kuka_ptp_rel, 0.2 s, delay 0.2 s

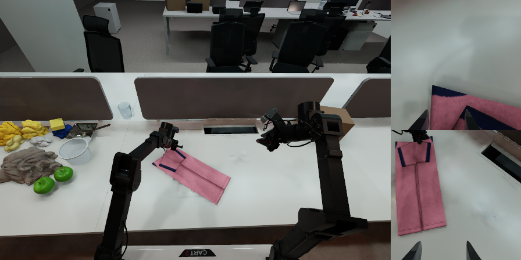R joints -9 93 120 -86 -35 -45, 357 -252 350, 47 50 -72, 72 -69 -1, 38. L joints -17 135 113 -31 -3 5, 574 140 46, 54 -12 -83, -33 -94 -8, 30. Camera -98 27 856, 70 -3 -71, -2 -100 3

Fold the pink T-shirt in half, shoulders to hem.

R: GRIP(37.9)
L: PTP_REL {A1 0.43, A2 0.48, A3 0.07, A4 0.53, A5 0.22, A6 0.31}
L: GRIP(30.3)
